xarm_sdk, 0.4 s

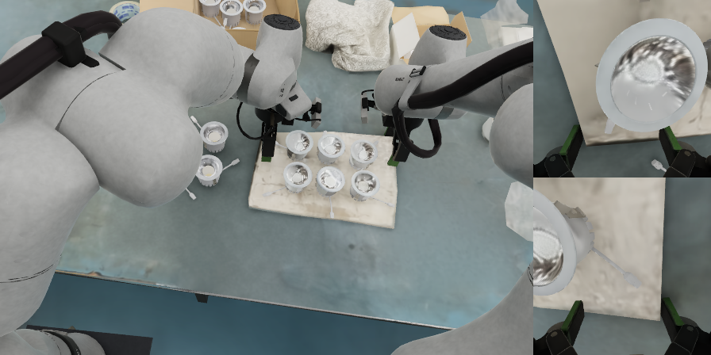R 568 -329 7, -18 0 -98, 98 -1 -18, 86. L 540 -20 7, -19 -1 -98, -98 -3 19, 86. Camera 4 -1 888, 46 -3 -89, 9 -99 7
right.set_servo_cartesian([568.4, -328.8, 7.3, -169.6, 0.3, 89.5])
right.set_gripper_position(849)
left.set_servo_cartesian([540.2, -19.5, 7.5, 169.2, -0.1, -88.3])
left.set_gripper_position(850)

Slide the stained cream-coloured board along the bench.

right.set_servo_cartesian([562.1, -328.1, 5.5, -168.9, 0.1, 90.0])
right.set_gripper_position(850)
left.set_servo_cartesian([537.9, -18.7, 4.5, 169.0, 0.2, -87.9])
